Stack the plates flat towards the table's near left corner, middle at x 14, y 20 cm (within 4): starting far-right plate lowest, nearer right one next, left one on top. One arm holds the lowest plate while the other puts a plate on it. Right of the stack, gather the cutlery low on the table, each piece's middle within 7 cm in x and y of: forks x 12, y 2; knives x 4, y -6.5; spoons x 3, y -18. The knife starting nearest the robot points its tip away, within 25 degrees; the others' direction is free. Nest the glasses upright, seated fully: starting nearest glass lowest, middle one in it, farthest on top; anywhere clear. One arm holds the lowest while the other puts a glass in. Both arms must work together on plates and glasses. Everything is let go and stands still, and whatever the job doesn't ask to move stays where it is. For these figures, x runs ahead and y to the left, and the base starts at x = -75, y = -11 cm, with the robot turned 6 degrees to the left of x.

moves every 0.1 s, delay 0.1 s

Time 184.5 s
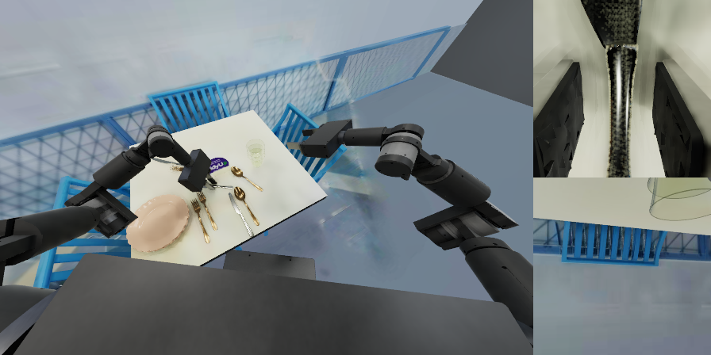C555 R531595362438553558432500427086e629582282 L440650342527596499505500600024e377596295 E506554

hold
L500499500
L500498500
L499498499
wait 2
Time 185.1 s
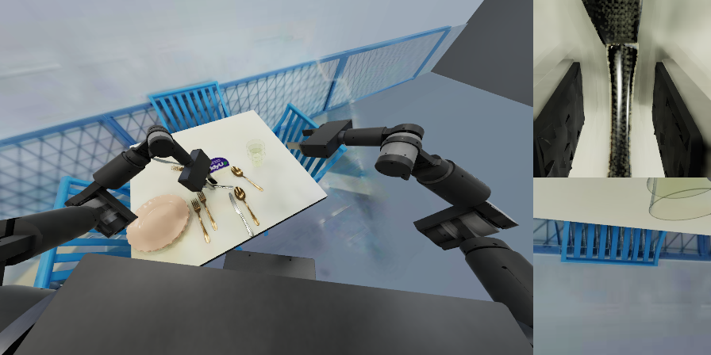C556 R526597355438553558431500427086e623584275 L436652337527596499506500600024e372598290 E506554

hold
hold
L500499500500500500475
L500499500500500500475
L500500500500500500491
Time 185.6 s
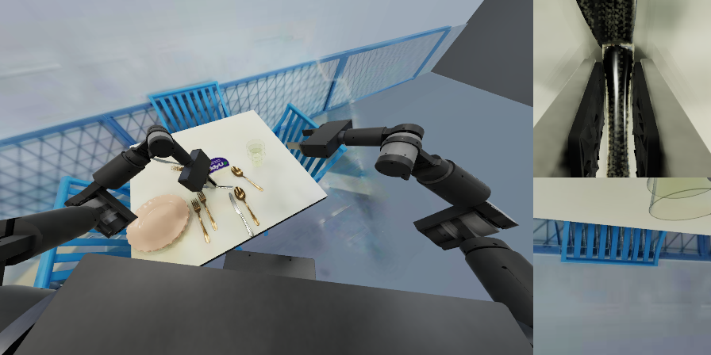C556 R526597355438553558431500427086e623584275 L436652337527596499506500600010e372598290 E506554

L500500500500500500491
L500499500500500500491
L500475500
L500452500
L501466502
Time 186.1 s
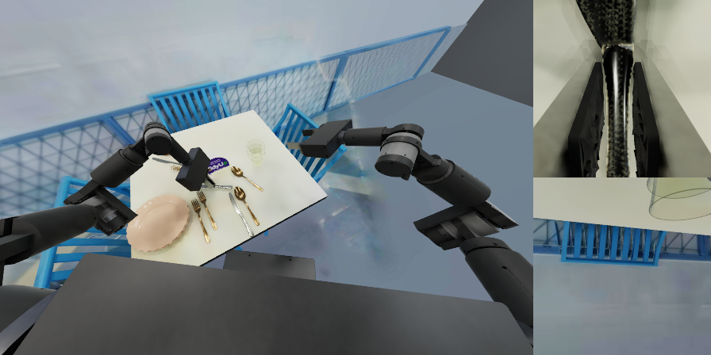C556 R526597355438553558431500427086e623584275 L435649335526597498506501600010e372597291 E506554

L501490501
hold
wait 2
L503502496500504500491e501500500
L512506484500514501491e505502501
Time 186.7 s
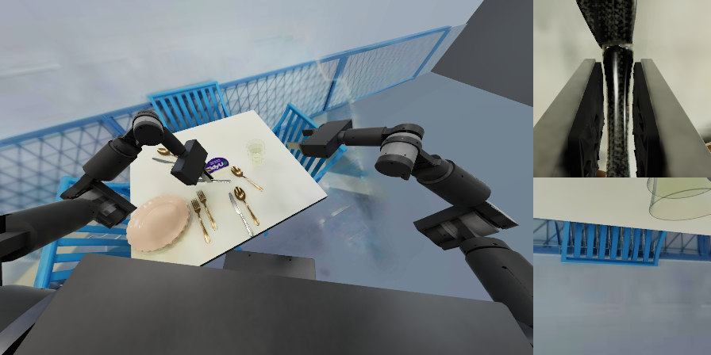C556 R526597355438553558431500427086e623584275 L435640337526596499506499600010e372593294 E506554

L522511469500525502491e510504503
L528514457500534501491e514505504
L529514450500540500491e515505504
L526514447499541500491e517505504
